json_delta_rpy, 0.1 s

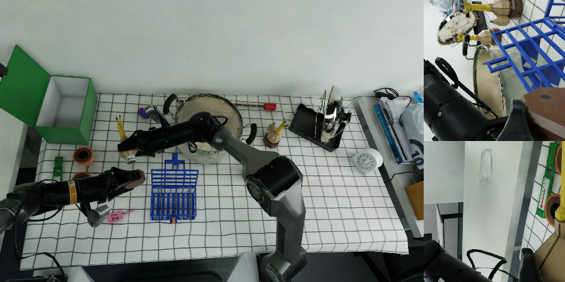R 330 103 166, -9 92 -39, 11 -38 -92, 47. L 238 89 161, 25 -90 -35, -9 33 -94, 58. Camera -1 12 864, 44 -19 -88, -10 -98 16

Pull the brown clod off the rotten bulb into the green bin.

{"right": {"position": {"x": 0.6, "y": -0.6, "z": 0.1}, "grip": 0.01}, "left": {"position": {"x": -1.6, "y": -0.1, "z": -0.4}, "grip": 0.18}}
